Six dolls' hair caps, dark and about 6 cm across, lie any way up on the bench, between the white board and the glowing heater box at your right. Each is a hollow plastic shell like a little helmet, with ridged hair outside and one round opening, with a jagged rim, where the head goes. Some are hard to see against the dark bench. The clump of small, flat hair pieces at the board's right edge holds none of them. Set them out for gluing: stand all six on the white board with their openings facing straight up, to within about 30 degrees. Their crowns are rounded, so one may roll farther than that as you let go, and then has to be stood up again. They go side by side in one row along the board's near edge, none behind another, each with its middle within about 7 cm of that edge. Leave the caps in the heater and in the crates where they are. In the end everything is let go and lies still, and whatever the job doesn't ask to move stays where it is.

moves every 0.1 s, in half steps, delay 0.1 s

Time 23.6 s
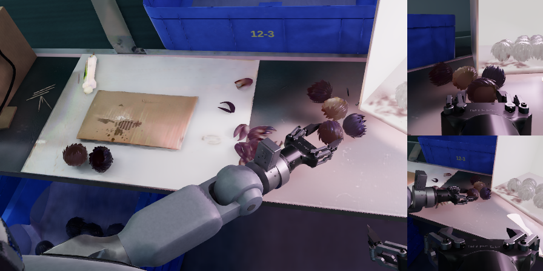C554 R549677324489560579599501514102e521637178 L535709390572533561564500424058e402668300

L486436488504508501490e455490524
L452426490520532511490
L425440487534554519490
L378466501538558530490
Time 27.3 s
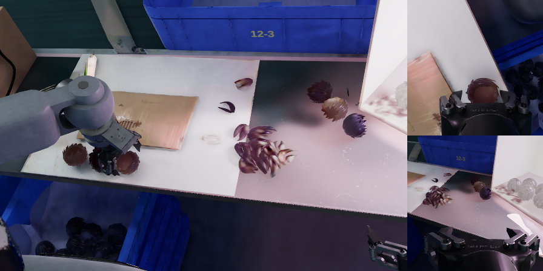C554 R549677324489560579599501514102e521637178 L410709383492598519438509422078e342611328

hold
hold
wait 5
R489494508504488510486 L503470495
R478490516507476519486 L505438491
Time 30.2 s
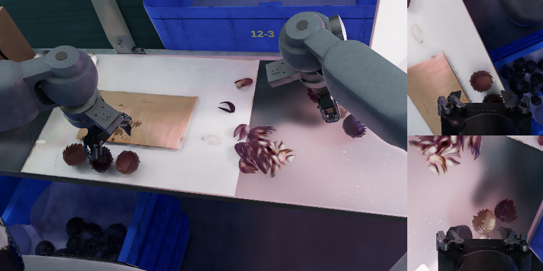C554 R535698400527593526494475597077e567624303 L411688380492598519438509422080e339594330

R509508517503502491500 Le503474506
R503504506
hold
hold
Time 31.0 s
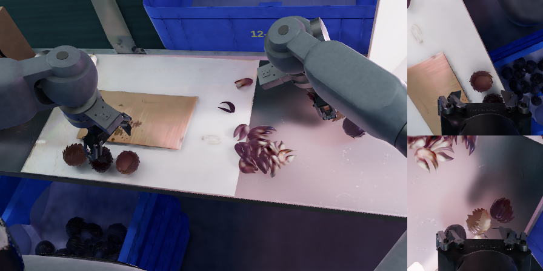C554 R536700403533591526493474596077e563623308 L411688380492598519438509422080e340591331

hold
R498500498500496490500
R495498497502492479500
R487500496502490477500
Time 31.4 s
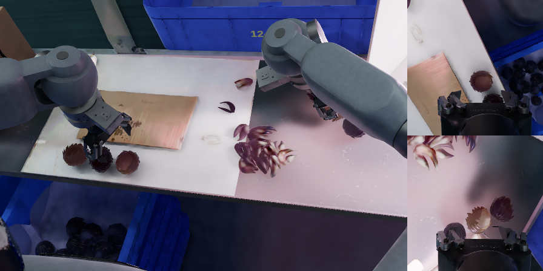C554 R536700404537589528491474596077e563623309 L411688380492598519438509422080e340590331

R489502498503490481500
R494502499500494490500
hold
hold
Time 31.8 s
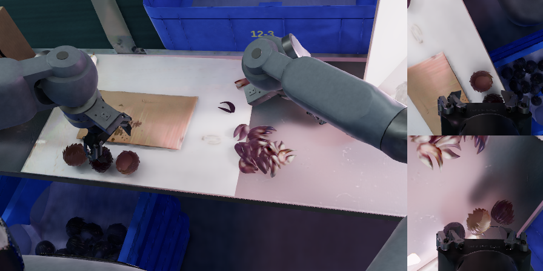C554 R535700403545584531483474595077e560622311 L411688380492598519438509422080e340590331

hold
hold
R511518506
R520536513
R524550510
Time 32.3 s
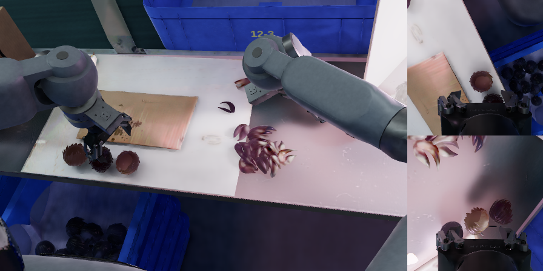C554 R536702405545584531482474595077e560623311 L411688380492598519438509422080e340590331

R522550510
R518542511
R516534507
R507520503500500500460
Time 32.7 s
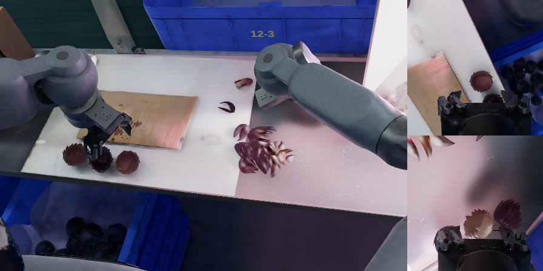C554 R541710407545584531483474595077e558626310 L411688380492598519438509422080e340590331

R500510498500500500460
R496502499500500502460
R496502499500500502460
R498502498500500500460
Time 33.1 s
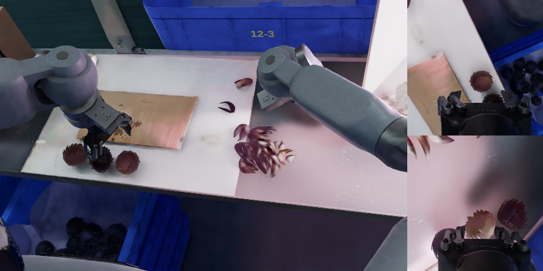C554 R541711407545584531483474595055e558627310 L411688380492598519438509422080e340590331

R500502498500500500460
R495470497498500502490
R491438493
R448428491490492526490
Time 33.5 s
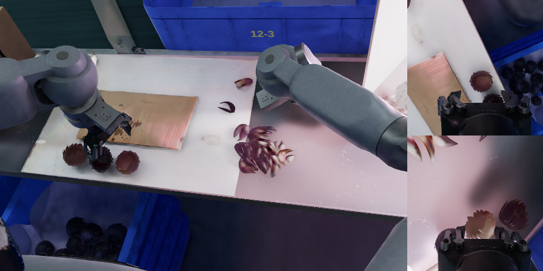C554 R540709406544585530483476595055e559626310 L411688380492598519438509422080e340590331

R404442482480484550490
R385456479481486554490
R380468478483492552490
R369480472484496549490
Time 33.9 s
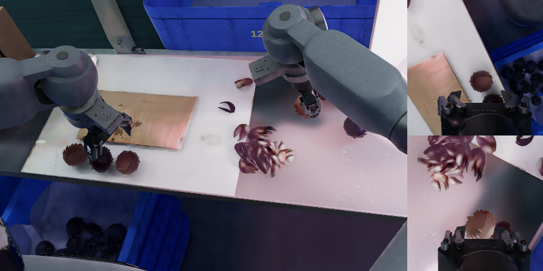C554 R520699401513597520482482597055e561623310 L411688380492598519438509422080e340590331

R367486470484500547490e489504508
R367492468484502547490e489504508
R376492475487506545490
R372494474486510545490
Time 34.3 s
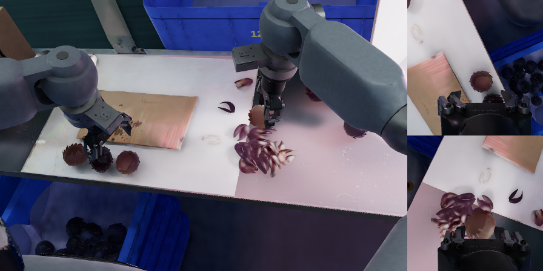C554 R492696394478597509487488598054e558626311 L411688380492598519438509422080e340590331

R367498468484512545490
R365498469486516545490e474544488
R367502468484520545490e474550480
R370506466481522542490
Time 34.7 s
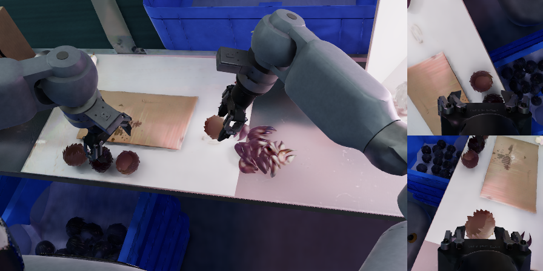C554 R465694389448585503500496600054e552635308 L411688380492598519438509422080e340590331

R366508464479526542490
R366510466479530542490
R366512464477534543490
R389518469474534537490
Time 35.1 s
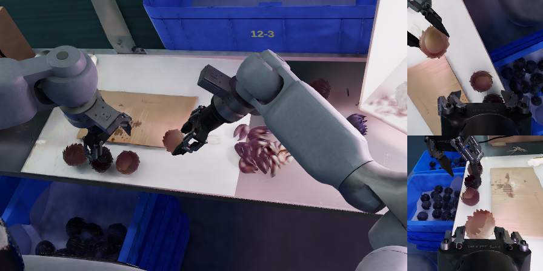C554 R439696384426567506520513597054e543650300 L411688380492598519438509422080e340590331

R412522473473534533490
R453528488483524521490
R480536491490512512490e497512480
R496520503497506505490e513496502
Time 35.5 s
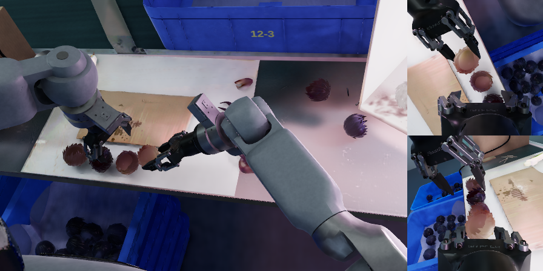C554 R424700379416553513534532589054e532662289 L411688380492598519438509422080e340590331

R506514501
hold
R500496502
R500496502
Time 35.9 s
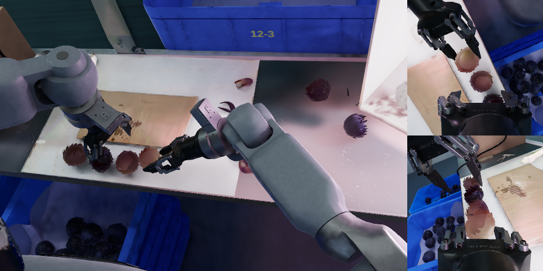C554 R424703380416553513535533588054e534662289 L411688380492598519438509422080e340590331

R500496502
hold
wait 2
R502512498500500500506
R505524493
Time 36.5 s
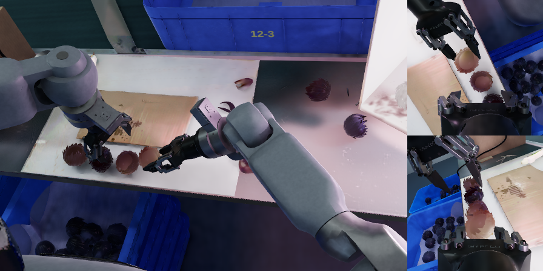C554 R424703380416553514535533588054e534662289 L411688380492598519438509422080e340590331

R505532493
R505532493e515492505
R502522498e518488511
R506518499
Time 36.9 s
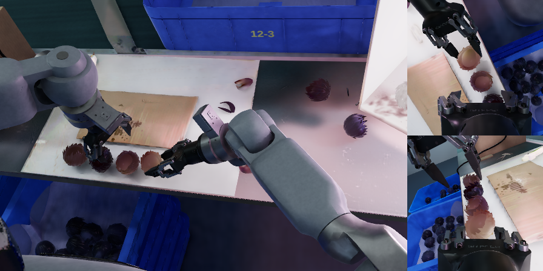C554 R424707379416552514535533588055e535661289 L411688380492598519438509422080e340590331

R502510502500500500523
R502508500500500500523
R502506498500500500518
R500502498500500500506
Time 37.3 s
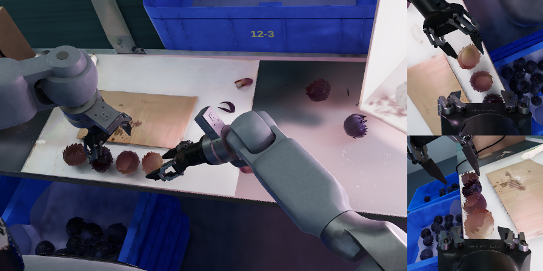C554 R425708379416552514535533588074e536661290 L411688380492598519438509422080e340590331

R502504498
R500504498
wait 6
R530478495
R557456490
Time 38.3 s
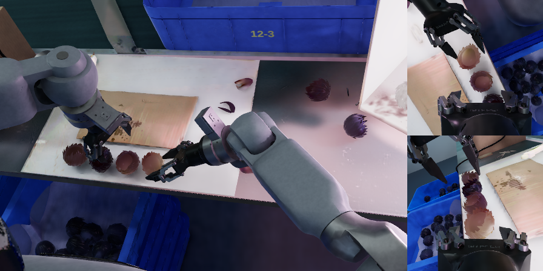C554 R425708378416552513535533588077e538660289 L411688380492598519438509422080e340590331

R599448497507492483500
R622450501514482465500
R637454515519480458500e600410539
R641466516519480458500
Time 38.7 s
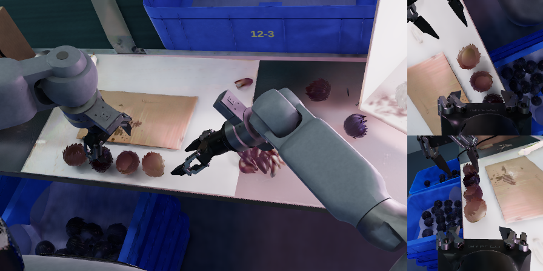C554 R445701377424564510532523592077e551652290 L411688380492598519438509422080e340590331

R644482513517480458500
R643482518516482461500
R641482518516482463500
R643484520516482463500
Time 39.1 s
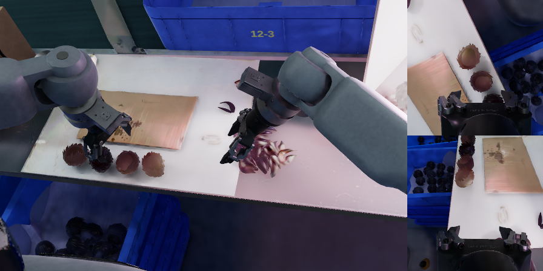C554 R474698380444582509523505597077e567635295 L411688380492598519438509422080e340590331

R643486520516482463500
R643488518516484463500
R641488518514484463500
R641492518514482461500
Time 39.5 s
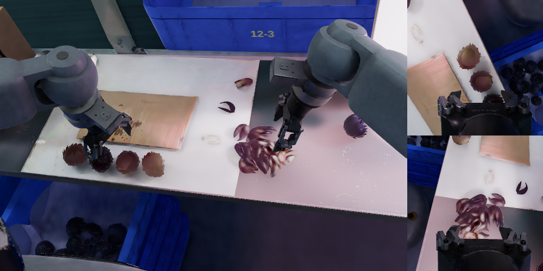C554 R503696383466593513510489599077e576622294 L411688380492598519438509422080e340590331

R642494520516482461500
R641496518516482461500
R624500515512484463500
R606504514511484468500
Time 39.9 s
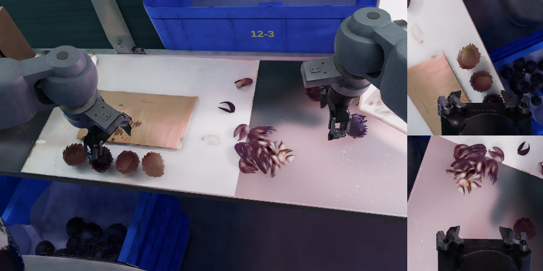C554 R532696387491597521492478597077e581614291 L411688380492598519438509422080e340590331

R575510511510486474500
R555514511509490480500
R521508504505494491500
R506502501
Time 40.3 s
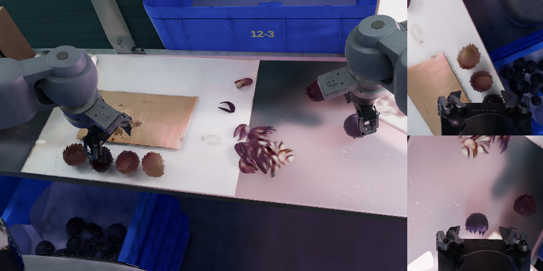C554 R546699389506596527480475595077e583611288 L411688380492598519438509422080e340590331

hold
hold
R486490492506514511500
R473482484510526523500
R469480483517540538500
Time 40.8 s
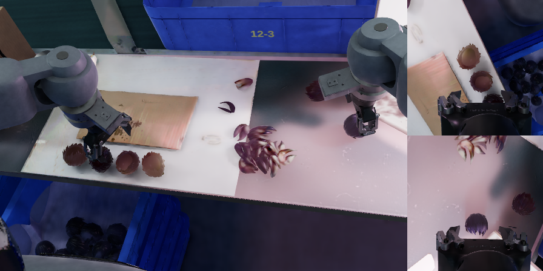C554 R545698389503596529488471595077e584612285 L411688380492598519438509422080e340590331

R466482492522552547500
R476492500523556549500
R475498508523556549500
R481506520523556549500
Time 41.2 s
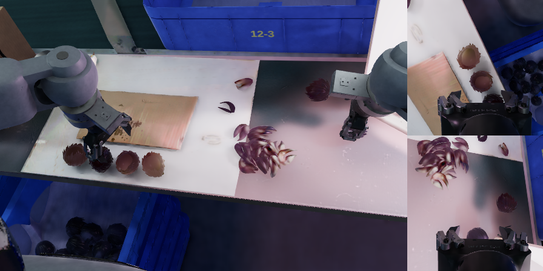C554 R538694390486587547534460585077e587617272 L411688380492598519438509422080e340590331

R482512527521556551500
R487520541521556551500
R487526551521554551500
R489534563520548545500
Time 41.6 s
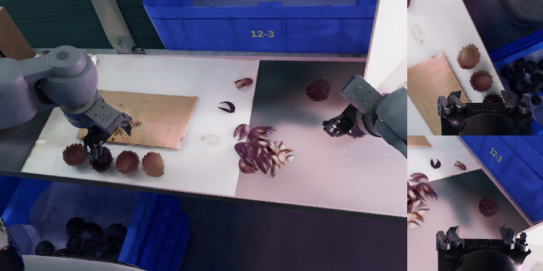C554 R536694399480571568577468556077e583630262 L411688380492598519438509422080e340590331

R494540572517544540500
R494534562511530529500
R498530547505518517500
R505512528503510508500
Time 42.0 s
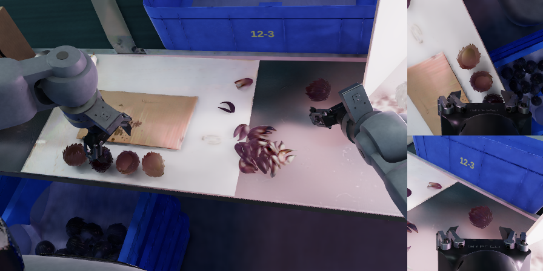C554 R535701411484559579594484531077e573645262 L411688380492598519438509422080e340590331

R502502512
R501494504
hold
hold
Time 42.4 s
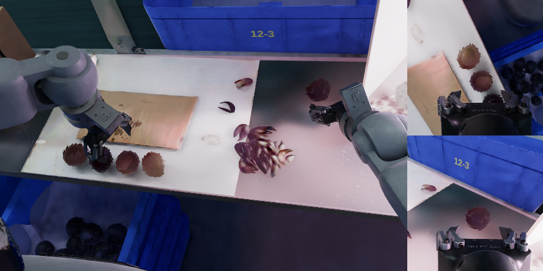C554 R536702414485558580595485528077e570648264 L411688380492598519438509422080e340590331

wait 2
R493508519
R487518541
R485528551
R489534551
R495530541 Le503482504
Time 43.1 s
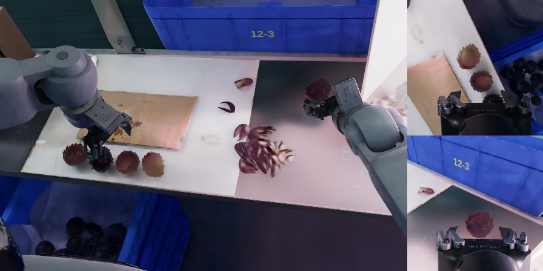C554 R533705421485557581595486528077e566650270 L411688380492598519438509422080e340590331

R496524533 Le503478504
R501514518500500498460
R499506504500498498460e504494510
R500502500500498498460
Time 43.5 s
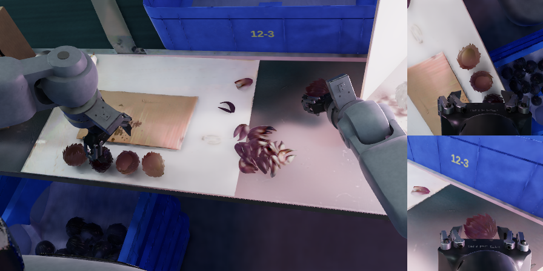C554 R532709427485557581595486528063e563651276 L411688380492598519437509423080e340588331

R504500499500500500460
R504500499500500500460
R504500499500500500460
R503464491502498498490 L518494501500488488500
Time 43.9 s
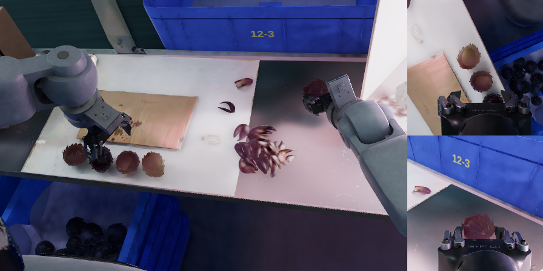C554 R532709427484557580595486528057e564650276 L411688380492598519438509422080e340588331

R501428482505496495490 L539488503498478474500
R453410462525484492490 L554478509493464459500
R405420441538472487490 L561474510487452449500
R368454419537468492490 L557474514483448448500
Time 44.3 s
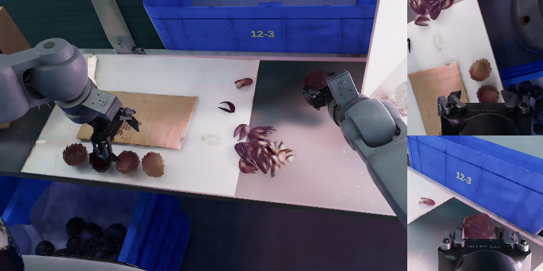C554 R528695422482548586592477532056e568648270 L420685380511598514457517411080e337591328

R364462420536470496490 L557474514479450449500
R364470420531472501490 L555474515473452450500
R365474422527472505490e482524456 L553476515469452453500
R367474424526472510490e473530462 L553478515465454453500
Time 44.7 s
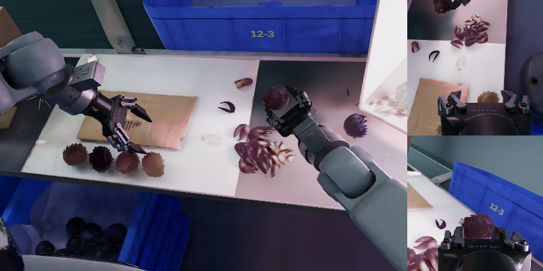C554 R501686407465526590583464543056e569650259 L433680380543590506496508400080e332598322

R367478426522472512490 L553480513462458454500
R381482433519476513490 L553482515458462455500
R392486440515478516490 L556484517454464455500
R417492454509484515490 L551490513457470463500
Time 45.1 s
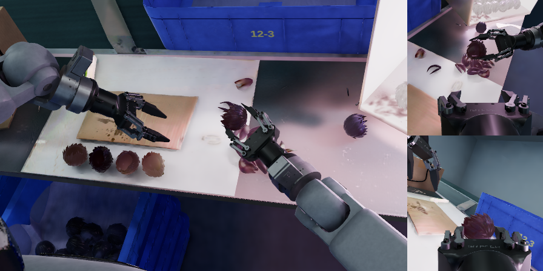C554 R476680393447508585577462552056e565654254 L446675381571571497522474406080e333605320

R439500466504488510490e474522490 L545496513460476468500e521522517
R469500483503494506490e482514491 L536498510472486477500e520510519
R491500495 L524508510481492487500
L511502506491496493500
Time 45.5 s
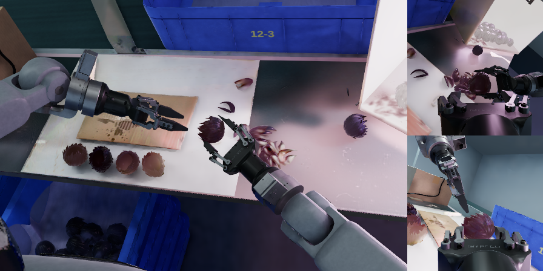C554 R466680387441502581575465556056e561658253 L455674382584553493526447420080e336610323

hold
hold
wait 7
L518516497
L537530494
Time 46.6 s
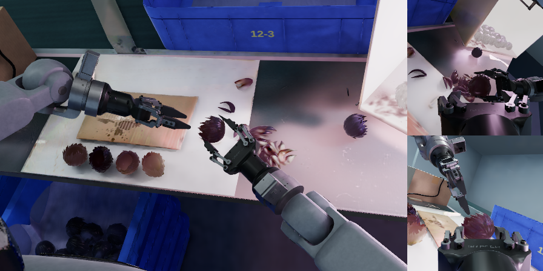C554 R466680387441502581575465556056e561658253 L457675383585551492527444421080e338611324

L553536489
L553536491
L544532494e526504522
L536524496e522496521
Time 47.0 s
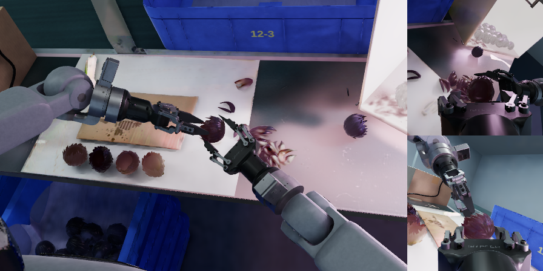C554 R466680387441502581575465556056e561658253 L466681382586551492526444421080e342615327

L516514499500500502460
L506506499500500502460
L500504500500500502460
L500502500500500502460
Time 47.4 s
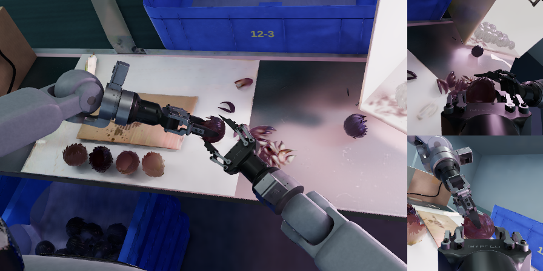C554 R466680387441502581576465556056e561658253 L469683381585551492526444421056e344615329

L500502500500500500460
L500504500500500500460
R500500500500500498525
R500500500500500500525
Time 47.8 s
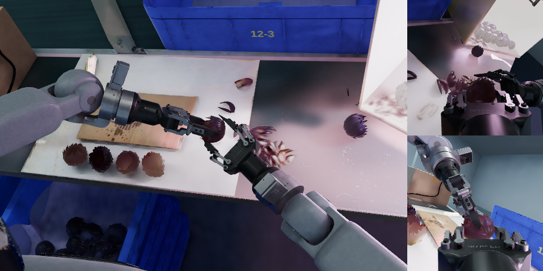C554 R466680387441502581575465556057e560658253 L469683381585551492527444421056e344614329

R500500500500500500522
R500502500498500500508
hold
hold
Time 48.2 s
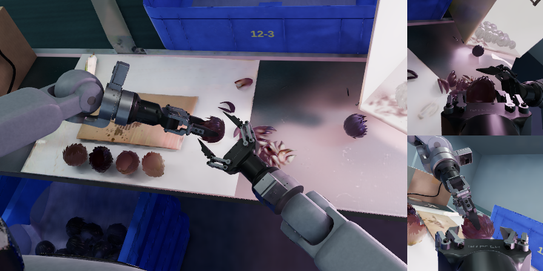C554 R466680387441502581576465556080e561657252 L469683382585552492527444422056e345614329

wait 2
R520500472500500500495
R539500446500500500495
R561508445479514508500
R567508456460528517500
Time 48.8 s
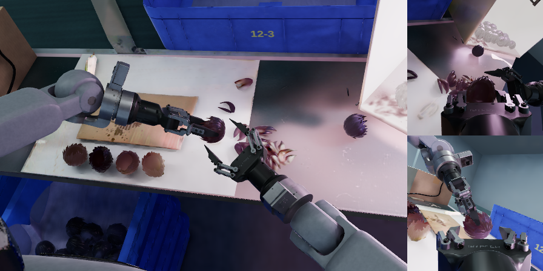C554 R472681381443504582577468555076e564654247 L469683382585552492527444421056e344614329

R568502472455536522500 L475504494510506512490e489464504
R575506487453542524500 L449510487521514525490e478446500
R583508498456546528500e477510447 L436516481536524534490
R585508501460548529500e459526452 L438526472546530541490
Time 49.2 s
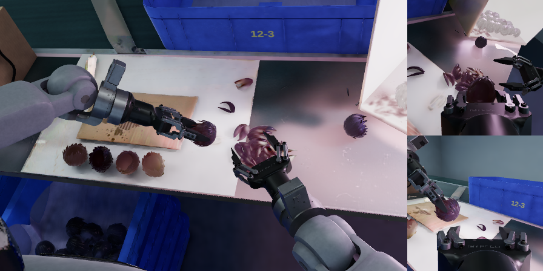C554 R489685378465526590593498537076e567651236 L462686381578563493527457414056e342608329

R591512509464554529500 L447532466548534540490
R591512513468556528500 L453534463549538536490
R590514515472558527500 L464540468544536529490
R592514516474560527500 L475542472538534522490e496476501
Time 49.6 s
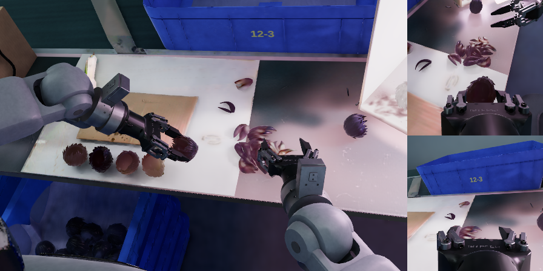C554 R509690379494546588598522496076e556658231 L450694376556583503511496401056e338601328

R591516519478562526500 L489544482525522514490e505488507
R593514522484566523500 L496546489514512508490
R589522523486566523500 L501528496505506503490
R585524524490566522500 L500510498
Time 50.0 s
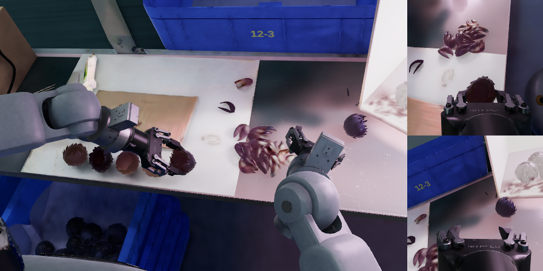C554 R530695381523561576580533450076e537669237 L448702373549587509497513401056e339599328

R575522523495560515500 L499498504
R560522520496552511500e465510579
R541520515497538509500e496500562
R529514515499524504500
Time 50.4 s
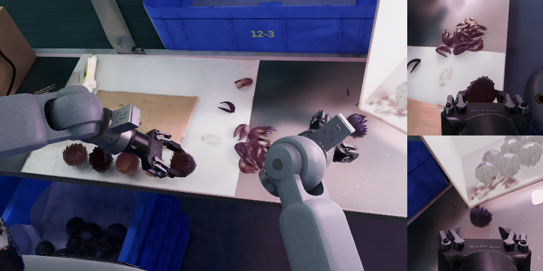C554 R544699384544567560550537422076e523674251 L448703373549587509496512401056e339599329

R511510506498512502500 Le501488504
R502504502 Le501488504
Re509498503
Re509498503
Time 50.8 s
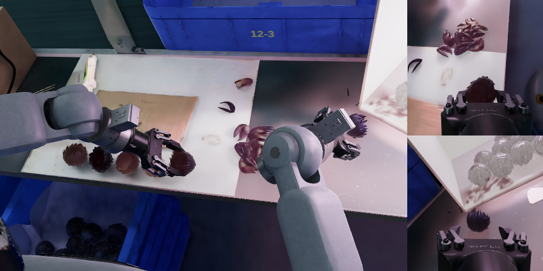C554 R547701385547568556543537418076e523674256 L447703373549587509496512401056e339598329

hold
hold
hold
hold
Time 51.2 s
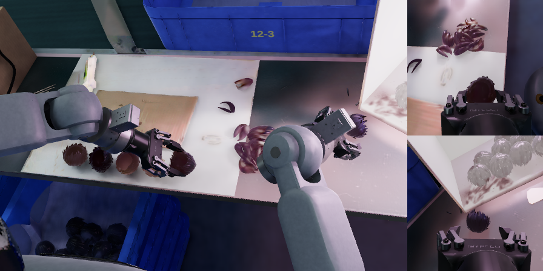C554 R547701385547568556543537418076e523674256 L447703373549587509496513401056e339598329

hold
hold
hold
L502512500503500495506
L504524499507500493500
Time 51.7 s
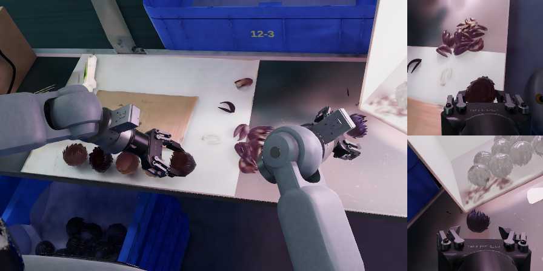C554 R547701385548568556543537418076e523674256 L448703374550586510496513401056e339598329

L495532495503498495500
L495526497
L496518501
L496514503
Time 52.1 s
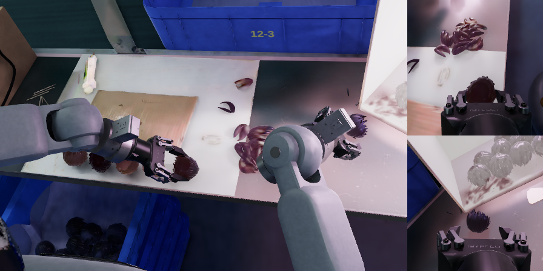C554 R547701385547568556543537418076e524674256 L448707373552584512497515401056e339600328

L496508503502500500523
L496508501502500500523
L494506501500500500518
L494504501500500502506
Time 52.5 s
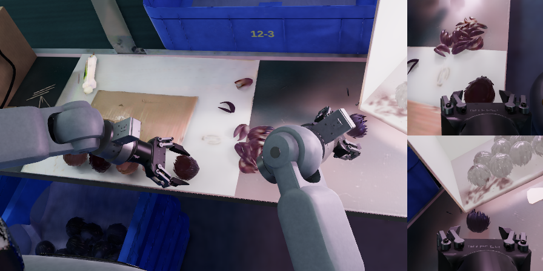C554 R547701385547568556543537418076e524674256 L449708373553584512497516401075e339601328

L494504501
L496502501
hold
hold
